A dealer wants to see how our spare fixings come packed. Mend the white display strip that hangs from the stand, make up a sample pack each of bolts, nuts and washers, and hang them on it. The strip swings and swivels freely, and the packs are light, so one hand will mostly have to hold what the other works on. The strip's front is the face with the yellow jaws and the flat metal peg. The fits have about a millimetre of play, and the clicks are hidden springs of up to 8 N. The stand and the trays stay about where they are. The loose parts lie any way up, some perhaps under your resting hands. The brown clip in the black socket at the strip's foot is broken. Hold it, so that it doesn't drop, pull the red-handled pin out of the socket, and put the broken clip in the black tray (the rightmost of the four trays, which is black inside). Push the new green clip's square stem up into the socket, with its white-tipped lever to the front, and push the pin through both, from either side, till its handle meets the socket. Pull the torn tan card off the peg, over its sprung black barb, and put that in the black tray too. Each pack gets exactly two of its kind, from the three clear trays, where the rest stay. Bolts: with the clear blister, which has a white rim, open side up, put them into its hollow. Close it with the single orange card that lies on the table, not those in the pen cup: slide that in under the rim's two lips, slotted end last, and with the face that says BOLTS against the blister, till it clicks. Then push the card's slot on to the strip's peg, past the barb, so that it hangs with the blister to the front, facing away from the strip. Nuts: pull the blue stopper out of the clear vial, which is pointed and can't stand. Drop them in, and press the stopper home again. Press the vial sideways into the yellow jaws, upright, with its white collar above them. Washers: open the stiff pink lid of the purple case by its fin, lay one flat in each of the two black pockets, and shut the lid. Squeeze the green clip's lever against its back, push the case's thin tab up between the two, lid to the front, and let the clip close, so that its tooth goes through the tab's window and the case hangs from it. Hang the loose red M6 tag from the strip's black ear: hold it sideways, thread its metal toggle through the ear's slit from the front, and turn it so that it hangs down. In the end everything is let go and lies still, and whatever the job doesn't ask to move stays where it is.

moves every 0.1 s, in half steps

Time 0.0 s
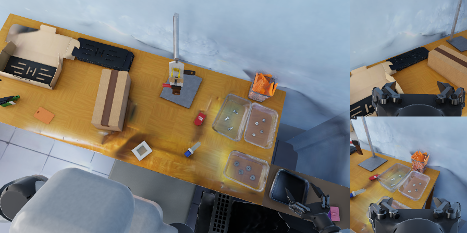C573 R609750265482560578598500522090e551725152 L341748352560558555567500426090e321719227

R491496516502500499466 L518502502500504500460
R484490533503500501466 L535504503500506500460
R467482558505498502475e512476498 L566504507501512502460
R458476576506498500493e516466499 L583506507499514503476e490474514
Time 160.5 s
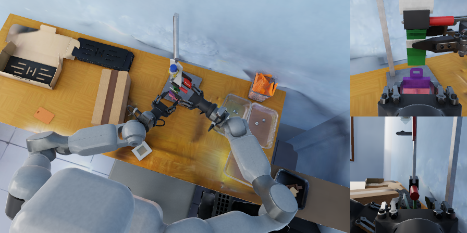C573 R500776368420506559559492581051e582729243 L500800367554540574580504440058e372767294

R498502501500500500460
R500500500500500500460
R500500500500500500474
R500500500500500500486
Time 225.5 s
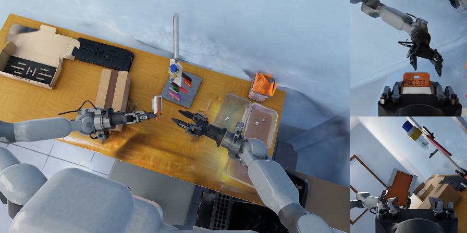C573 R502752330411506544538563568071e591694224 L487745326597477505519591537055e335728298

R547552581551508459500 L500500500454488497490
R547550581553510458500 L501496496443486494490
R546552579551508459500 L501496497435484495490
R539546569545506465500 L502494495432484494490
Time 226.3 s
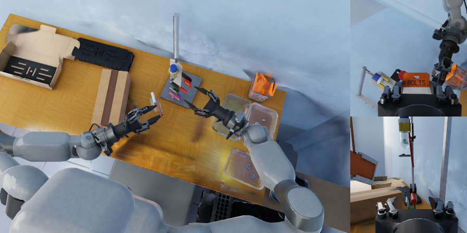C573 R514765356420513559559496581071e589698240 L487746333587486547536583457055e335737292

R481510517 L509492537444476466490
R484508510 L509492539444476466490
R487506506 L509492539443476465490e551584470
R495504504e500520494 L509490539445474464490e558590461
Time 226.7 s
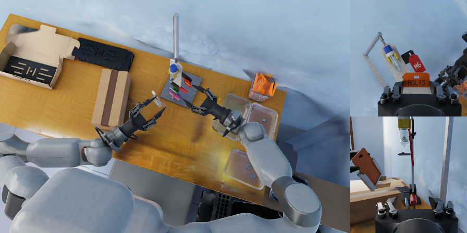C573 R511766358420513559559496581071e588699242 L488747341574491567562548438055e344751288

R499504503e502522489 L505492540443474465490
R504502501 L506490536451478468490
R503506497 L505488532459480474490
R502504499 L511492532470486481490
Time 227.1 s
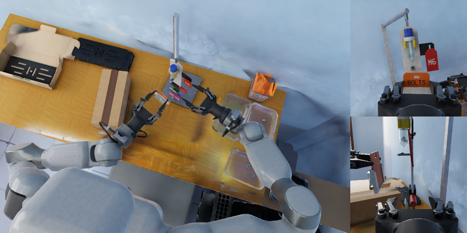C573 R512766358420513559559496581071e589702240 L490747348562503579578512438055e357765283

R500504500 L516492535478490484490
R499504498e501514491 L514498535489494493490
R499504498e501516491 L514494529
R502504499 L510498518
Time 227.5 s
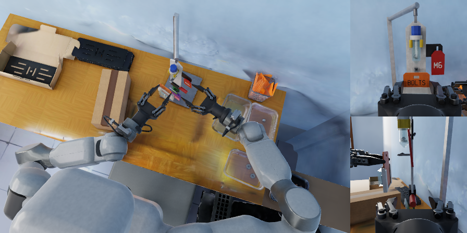C573 R511766358420513559559496581071e589703239 L492747354559506580580504441055e364769283

R501506497 L508498510
R499504498 L504496505
R500504500 L503494503
R502504499 L503494501
R502504499 L501496502
R500504500 L501496502
R500504500 L501496502
R502504499 L501496502
R502504499 L501496502
R500504500 L501496502
R500504500
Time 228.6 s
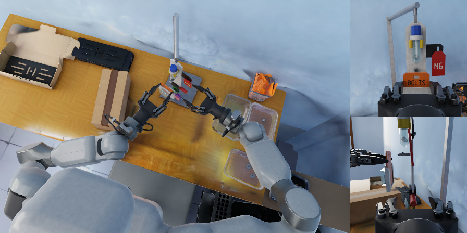C573 R511766358420513559559496581071e589703239 L493746355559506580580504441055e365769284

R500504500
R500504500
R500504500
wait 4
R489502510500500500475 L507500508
R476504521502498499475 L514500516
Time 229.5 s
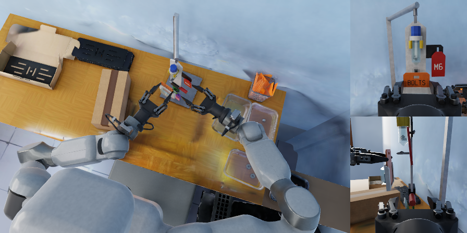C573 R511767359420513559559496581058e588704241 L494746356559506580580504440055e366769284

R460506526502498499482 L512500515498500501490
R457506528500498500495 L508502510
R463504521 L503500503
R474502517e494520513 Le496488518
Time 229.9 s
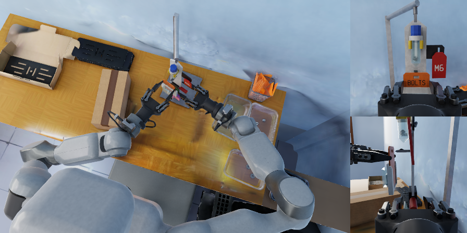C573 R504768364420514558558495581047e587705247 L495746357559507580580504440055e368770286

R485502512e498520501 Le493486522
R491502505
R496502501
hold
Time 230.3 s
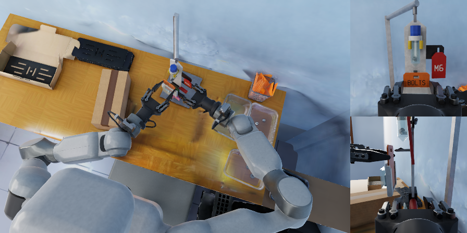C573 R502768365420513558558496581047e586708247 L495746357559507580580504440055e367768288

hold
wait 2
R500500500500500500460
R500500500500500500460
R500500500500500500464
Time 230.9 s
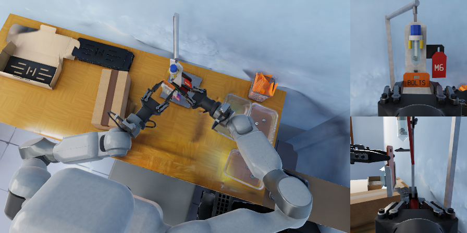C573 R502768365420513558558496581018e586708247 L495746357559507580580504440055e367768288

R500500500500500500484
R500500500500500500483
R500500500500500500483
L501500504
L504500507499500498490
L506500511
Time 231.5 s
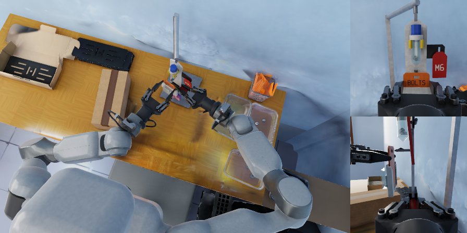C573 R502768365420513558558496581018e586708247 L496747358559507580580504440055e367768289

L508498510
L508496510
L510498509e507492521
Re501510491 L511500513e508490525
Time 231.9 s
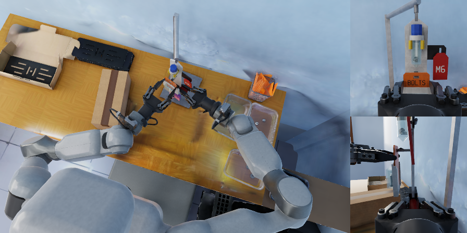C573 R502768365420514558558496581018e586708247 L497746360559506580580503440055e369767291

Re501512491 L512498517
L512500515
L512502515
L512502515
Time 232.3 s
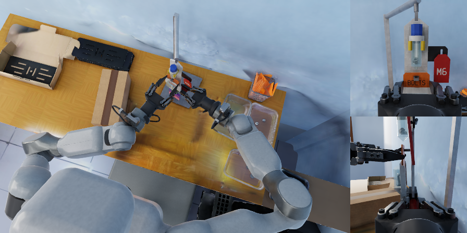C573 R502768365420513558558495581018e586709246 L499746363559506580580503440055e370767294

L511502513
L507500508e505492515
L503500503e500492513
hold
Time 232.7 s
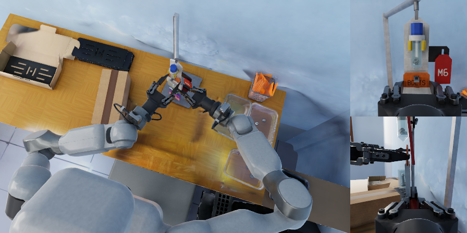C573 R502768365420513558558495581018e586709246 L500746364559506580580503440055e371766296

hold
hold
hold
R500500500500500500529 L500500500500500500514
R500500500500500500529 L497500499500500500511
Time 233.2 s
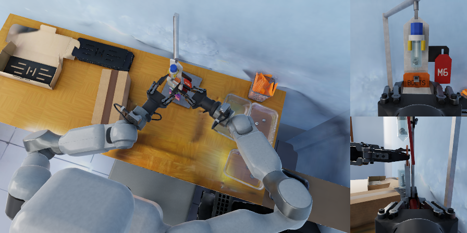C573 R502768365420513558558496581029e586709246 L500746364559506580580503440060e371766295

R500500500500500500525 L488498485500500500510
R498500501500500500509 L480498473
L468498450
L456498435
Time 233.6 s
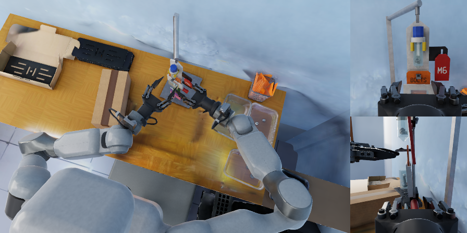C573 R502768365420513558558496581046e586709246 L495745358559506581581504441066e366765293

L461498435
L468496445
Re502510493 L478498461
Re501512491 L484500472
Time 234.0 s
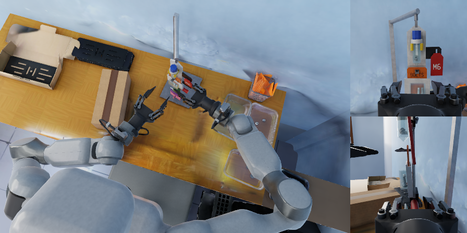C573 R502768366420513558558496581046e586710246 L489744349559506580580503441066e359764288

L490500482
L494500489
L498502494
L499504496e498494507
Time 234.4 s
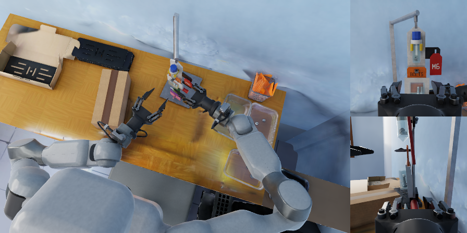C573 R502768366420513558558496581046e586711245 L488744348559506580580503441066e358764287

L499502496e499494509
hold
R502500499
hold
R514498491
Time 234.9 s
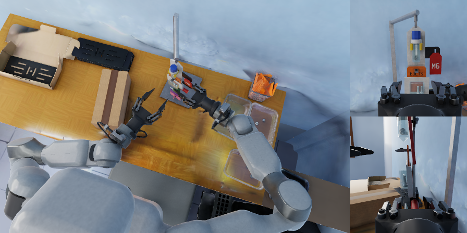C573 R502768365420513558558496581046e587711244 L488744347559506580580503440066e358763288

R526496483
R546492469
R560488460
R572488456
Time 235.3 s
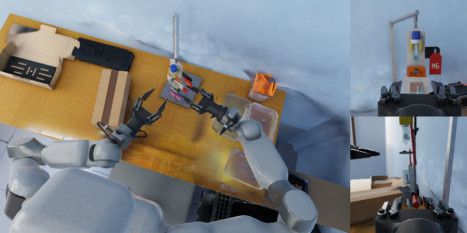C573 R510767358419514557557496582046e589709237 L488744347559506580580503440066e358763288

R572488456
R562490464
R552490472
R536494481
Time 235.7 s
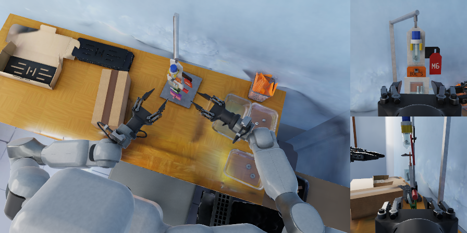C573 R521765351419514558558496582046e590707229 L488744347559506580580503440066e358763288

R530496488
R516496492e500506481
R513496495e501508485
R506498498
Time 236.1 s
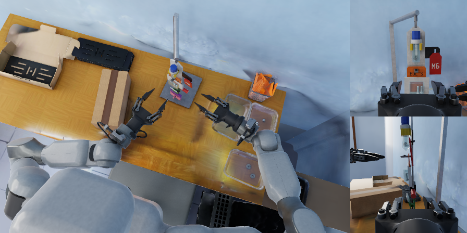C573 R524764349420513558558495581046e590707226 L488744347559506580580503440066e358763288

hold
hold
hold
hold
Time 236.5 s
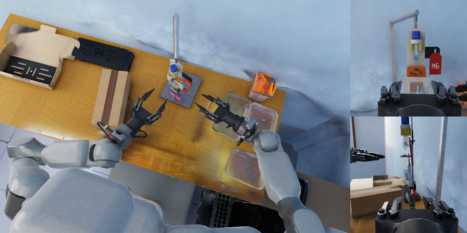C573 R524764349420513558558496581046e590707226 L488744347559506580580503440066e358763288

hold
hold
hold
hold
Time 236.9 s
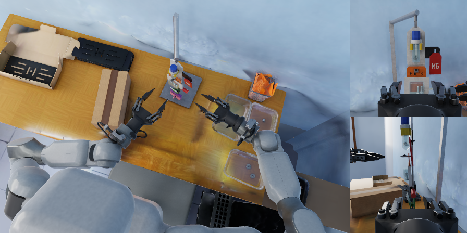C573 R524764349420513558558496581046e590707226 L488744347559506580580503440066e358763288

hold
hold
hold
hold
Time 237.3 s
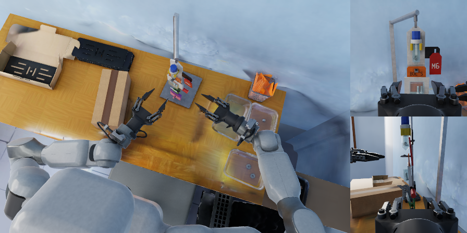C573 R524764349420513558558496581046e590707226 L488744347559506580580503440066e358763288

done
